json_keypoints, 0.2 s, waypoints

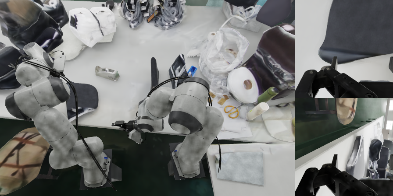R 196 158 128, 17 91 -38, 8 38 92, 87. L 569 539 209, 0 -8 -100, -100 -6 0, 88. Camera -182 -46 1159, 49 -3 -87, -9 -100 -2
{"right": {"points": [175.4, 49.4, 174.1, 191.7, 138.0, 78.4, 199.9, 178.5, 177.6]}, "left": {"points": [568.0, 548.2, 328.7, 514.8, 535.7, 209.1, 622.2, 542.4, 209.0]}}

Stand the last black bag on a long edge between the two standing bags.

{"right": {"points": [174.5, 48.9, 174.9, 191.4, 137.4, 79.2, 199.1, 178.0, 178.4]}, "left": {"points": [581.4, 587.0, 318.7, 528.5, 573.2, 199.1, 635.7, 582.8, 199.0]}}
